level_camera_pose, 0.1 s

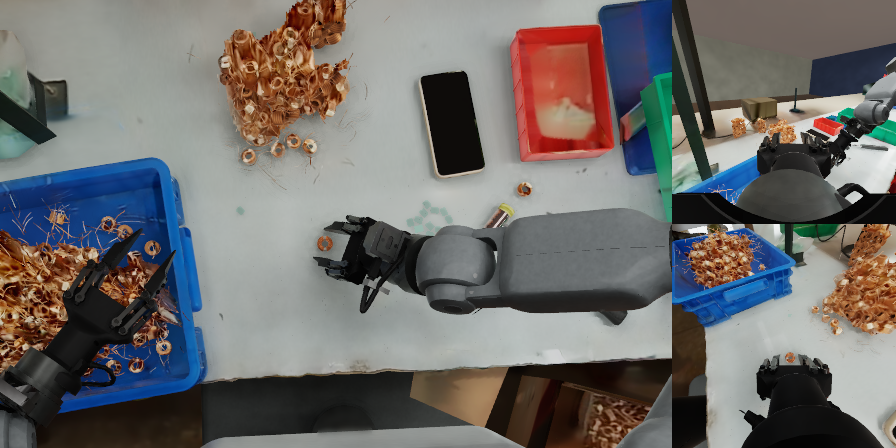R -18 1234 158, -54 82 19, 34 0 94, 46. L -219 994 123, 53 23 81, 84 -5 -54, 50. Camera 1245, 0 99 15, 100 0 0
R495809289446582519534500594046 L445748281553523581584495446050

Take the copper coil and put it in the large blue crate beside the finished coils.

R496808290446582520534500594001 L445748281553523581584495446049
